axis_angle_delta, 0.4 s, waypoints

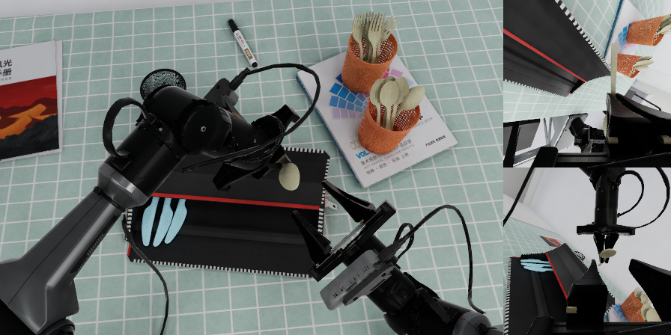R 235 -126 224, 79 60 10, 46 -70 55, 54. L 310 -89 215, 9 -54 -83, 44 -73 52, 6. Camera 66 -28 785, 38 -3 -92, -11 -99 -1

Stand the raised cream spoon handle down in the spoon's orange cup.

right position: 3.8 2.8 0.9; rotation: 0.96 0.14 -0.24 2.1; gripper: 5.5
left rotation: -0.11 0.90 0.43 0.1; gripper: 0.1
